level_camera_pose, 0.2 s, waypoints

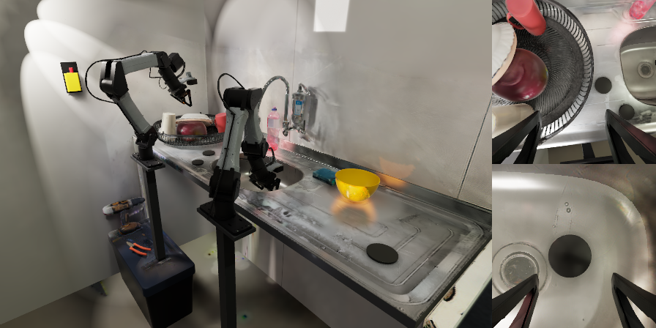R 95 612 1174, 34 91 25, 65 -3 -76, 83. L -289 300 1490, 43 86 28, 55 0 -83, 72. Camera 664, 0 39 92, 100 0 0
R524653543534591525565497424083 L428575623543586528555500417072

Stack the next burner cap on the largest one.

R525650546535589529564499424083
